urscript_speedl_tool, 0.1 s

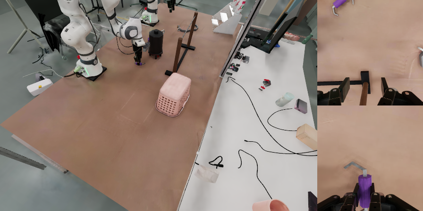R -125 824 1035, 5 98 -19, -26 -17 -95, 22. L 160 579 1515, 17 98 -11, 43 3 90, 58. Camera 871, 5 81 58, 100 -6 0

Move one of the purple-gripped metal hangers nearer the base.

speedl(in_tool([-0.028, -0.072, -0.022, 0.02, 0.17, -0.28]), a=5) # right
rq_move(254) # right
speedl(in_tool([0.000, 0.000, 0.000, 0.00, 0.00, 0.00]), a=5) # left
rq_move(88) # left
